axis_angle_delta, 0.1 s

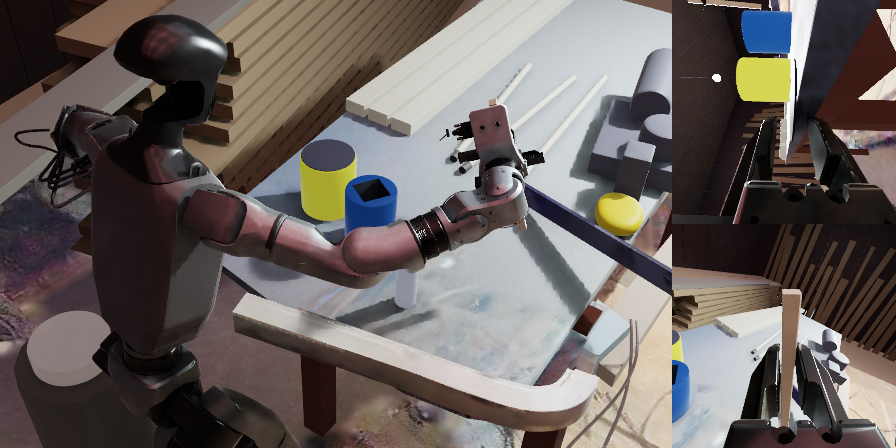R 399 -271 303, 76 65 -2, 62 -72 31, 11. L 184 175 1, 73 -68 1, 0 -1 -100, 27. Camera -428 -830 957, 51 56 -65, 74 -67 0

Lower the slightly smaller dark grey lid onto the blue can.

right position: 0.0 0.0 0.0; gripper: 0.0
left position: -0.4 0.0 -0.2; rotation: -0.06 0.63 -0.77 0.9; gripper: 2.7
